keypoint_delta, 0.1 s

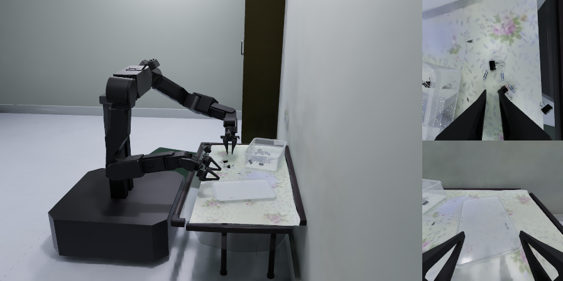R 31 723 1545, 92 37 -10, -10 -1 -99, 99. L 102 762 1899, -3 91 -41, -99 4 16, 23. Camera 828, 0 34 94, 100 0 0

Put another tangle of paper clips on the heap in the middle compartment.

R499503500 L486518487486496498495498495
